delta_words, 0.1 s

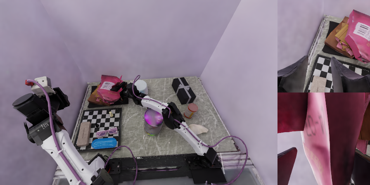R -214 696 555, -81 27 52, 21 96 -16, 87. L -403 441 332, -32 25 91, 94 0 33, 40. Camera 826, -2 78 63, 100 3 0

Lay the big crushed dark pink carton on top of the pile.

R right 8 down 5 near 4 tipnear 1 tipright 3 open 1 L right 0 tipaway 0 open 1
